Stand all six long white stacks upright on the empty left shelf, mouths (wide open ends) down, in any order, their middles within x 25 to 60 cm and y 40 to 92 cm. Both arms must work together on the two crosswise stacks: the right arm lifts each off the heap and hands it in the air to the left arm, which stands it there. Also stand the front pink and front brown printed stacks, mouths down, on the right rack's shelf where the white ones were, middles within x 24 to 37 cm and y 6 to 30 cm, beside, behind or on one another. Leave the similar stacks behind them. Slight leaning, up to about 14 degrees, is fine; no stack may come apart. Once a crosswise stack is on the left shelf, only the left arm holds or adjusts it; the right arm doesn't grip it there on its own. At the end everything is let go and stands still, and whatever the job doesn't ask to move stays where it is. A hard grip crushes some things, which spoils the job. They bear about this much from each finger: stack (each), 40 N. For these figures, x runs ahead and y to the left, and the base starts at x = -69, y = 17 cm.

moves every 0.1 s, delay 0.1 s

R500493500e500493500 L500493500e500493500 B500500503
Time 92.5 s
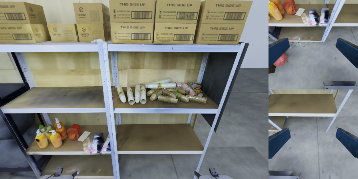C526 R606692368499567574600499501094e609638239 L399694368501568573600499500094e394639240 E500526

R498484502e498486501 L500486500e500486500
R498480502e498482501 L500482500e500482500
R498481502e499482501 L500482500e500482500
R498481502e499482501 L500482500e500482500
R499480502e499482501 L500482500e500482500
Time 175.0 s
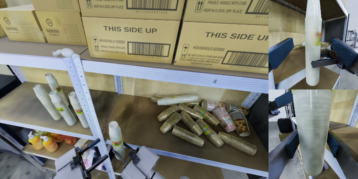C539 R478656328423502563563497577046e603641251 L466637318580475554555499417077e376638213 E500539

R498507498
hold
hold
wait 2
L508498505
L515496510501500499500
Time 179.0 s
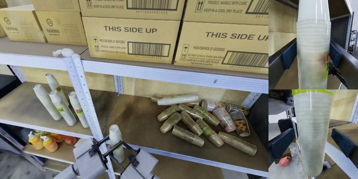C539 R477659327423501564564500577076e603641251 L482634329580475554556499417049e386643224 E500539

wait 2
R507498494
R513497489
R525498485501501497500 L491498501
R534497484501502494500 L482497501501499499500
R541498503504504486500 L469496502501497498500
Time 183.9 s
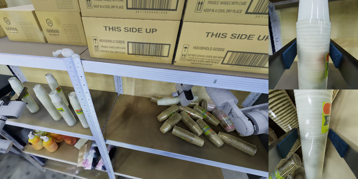C539 R573656411503591540487460591063e592589313 L326622404502472596600503499049e359624270 E500539

hold
hold
R500499500500500500495 L500500500500500500528
R500500500500500500495 L500500500500500500528
R500500500500500500489 L500500500500500500519
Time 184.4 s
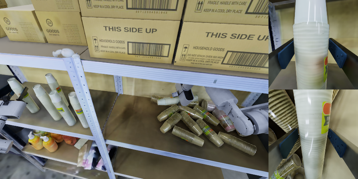C539 R573656411503591540487460591059e592588313 L326622404502472596600503499071e359624270 E500539

R500499500500500500489 L500499500500500500506
R500500500500500500489
R500500500500500500489
R500499500501500500489
R500499500500500500489
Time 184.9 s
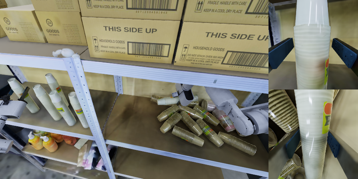C539 R573656411503591541488460591048e592588313 L326622404502472596600503498077e359624270 E500539

R500500500500499500495
R500499500500500501495
R500500500500500500495
R500500500500500500505
hold
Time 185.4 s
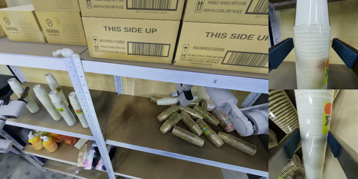C539 R573656410503591540487460591048e592589313 L326622404502472596600503498077e359625269 E500539

hold
R500495499501500500500 L500499494
R499491498 L499498488
R499483495503500500500 L500499476
R499475494505500500500 L502498467500501500500
R491472489508501502500 L517503459501505500500
R483468486510501504500 L531506455501507501500
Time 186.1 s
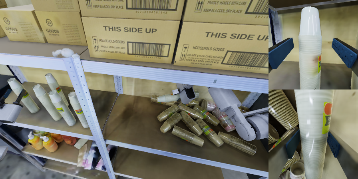C539 R571646409502588547488453588048e595595311 L328619393504470595600502496077e359629258 E500539

R468474482511501509500 L543508459500509501500
R456480480512502513500 L550509464500511500500
R449486476511501516500 L554509468500511500500
R446489475511500518500 L555510470500511500500
R445491474510500519500 L556510471499511500500
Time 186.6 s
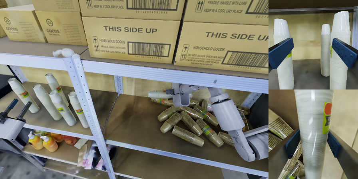C539 R548634398484573567505433574048e595612299 L355623371523469592597504477077e362634235 E500539

R445492472509499520500 L556509472499511500500
R446492470507499521500 L556509473499511500500
R447493468506498521500 L557509474499511500500
R448493466505497521500 L557508474499511500500
R450495464504498522500 L557508474499511500500
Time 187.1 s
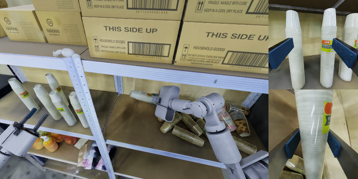C539 R522630384461554575528429565048e590627283 L382627359540471587591504459077e365635224 E500539

R453496462502497523500 L557508474499511500500
R455497459501496524500 L557507474499511500500
R459498457500497524500 L557507474499511500500
R462500454498496524500 L557507474499511500500
R466501453496496524500 L557507474499511500500
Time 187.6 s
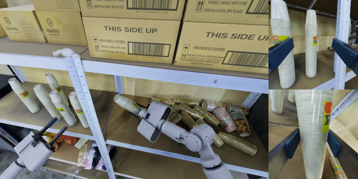C539 R497628363438528573552445565048e586639259 L413631345557472577581503441077e368635217 E500539

R470503452495496523500 L556507473499511500500
R473507450493496522500 L556507473499511499500
R476510450492495522500 L556506473499511499500
R481520456491496520500e526502485 L555505473498510500500
R486528462490497517500 L554505473498510501500
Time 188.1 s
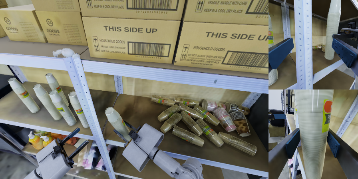C539 R481630337425506566564478574048e592643242 L444634330572473564566501425077e372636214 E500539

R492533473491498511500 L546505477499508500500
R498535484493499507500 L539504481499507500500
R500528492495499504500 L529502486499505500500
R501521497497500502500 L520501490500504500500
R501509500 L510501495
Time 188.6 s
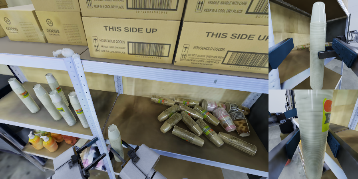C539 R478647326423503563563498577048e602642244 L464636319580474554556500417077e376638214 E500539

L503500498
hold
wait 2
L508498505
L516496509
L523493513
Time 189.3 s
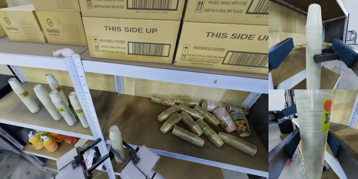C539 R478649326423503564564499577048e602642245 L468636319581474553555499417077e377639216 E500539

L527492516
L523492515
L519493512
L514495509
L511496507
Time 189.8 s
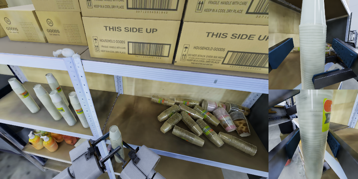C539 R478649326423503564564499577048e602642245 L480633326580474553555500417077e384642222 E500539

L508497506
L506497505
L503498502
hold
hold
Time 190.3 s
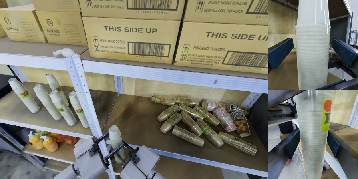C539 R478649326423503564564499577048e602642245 L483632328581474553555500417077e386643225 E500539

hold
L500500500500499501495
L500500500500499501495
L500499500500500500489
L500499500500500500489
L500500500500500500489
L500500500500500500489
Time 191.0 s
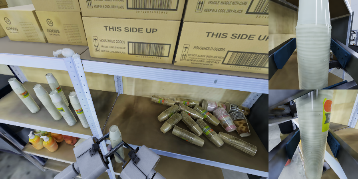C539 R478649326423503564564499577048e602642245 L483632329580475554556500417064e386643225 E500539

L500500500500500500489
L500500500500500500489
L500499500500500500489
L500499500500500500489
L500500500500500500489
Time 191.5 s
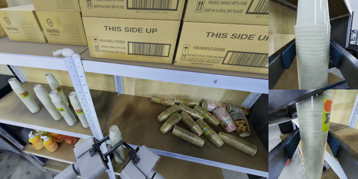C539 R478649326423503564564499577048e602642245 L483632329580475554556501417049e386643225 E500539

L500500500500500500489
L500499500500500500495
L500499500500500500495
L500500500500500500495
L500500500500500500505
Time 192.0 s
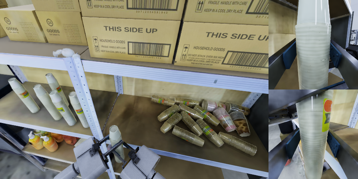C539 R478649326423503564564499577048e602642245 L483632329580475554556501417049e386643225 E500539

hold
hold
R500500500500500500540
R500500500500500500540
R500500500500500500532
R500500500500500500519
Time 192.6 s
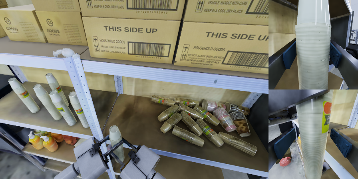C539 R478649326423503564564499577084e602642245 L483633329580475554556500417049e386643225 E500539

R500500500500500500506
hold
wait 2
R507498495
R513497489
R526499487499499499500 L492498500
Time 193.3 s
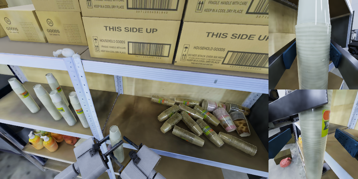C539 R479647325423502564564500577090e604642244 L483633329580475554556500417049e386643225 E500539

R537500488498499498500 L483498500500499499500
R547503509496501496500 L470496501
R552506528494503494500 L461494501500498498500
R551506540494505494500 L450493504501497498500
R547507544494505494500 L443492506501497498500
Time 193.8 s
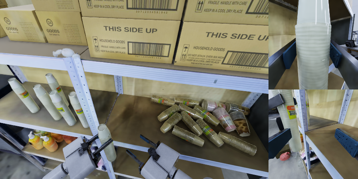C539 R502648330425511565566501575090e619640239 L469630330578473556558499419049e379641223 E500539

R546505546494505495500 L440490510501497498500
R547503546495506495500 L439489512500496498500
R548502545495507495500 L439489514500495499500
R549502544495507495500 L440489516501495500500
R551501541496508494500 L440488518501494500500
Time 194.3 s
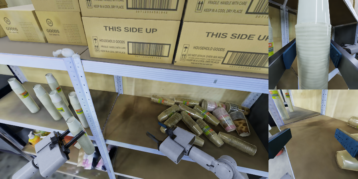C539 R530651356436526572575502566090e626638245 L433624337572469562565498424049e364634221 E500539

R554500539496509494500 L440487519501494500500
R556500535496510495500 L441487520500493500500
R558500532496510495500 L441487521500492500500
R560500528496511495500 L442488522501492500500
R562499526496511495500 L442488524501492500500
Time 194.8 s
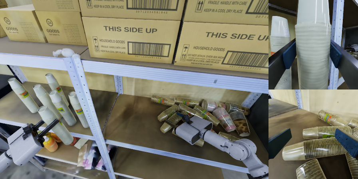C539 R560651374453538580586500551090e632635251 L401618348563469571574499433049e354629224 E500539

R563499521495511494500 L442488525500492500500
R564498518495511494500 L442489526500491501500
R564499514493511493500 L443490528500490501500
R565499511492511493500 L444492530500489500500
R566498506490511492500 L447494535501489500500
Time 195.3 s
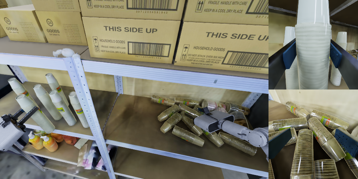C539 R595651382475552582594495532090e640630256 L371614363550469581585499447049e349625233 E500539

R566498502489512492500 L449495538501488501500
R565497498487512492500 L456497544500487501500
R563498493485511492500 L463500549500487500500
R554497492486509493500 L477502546501488499500
R545498491487507495500 L488504542501489499500
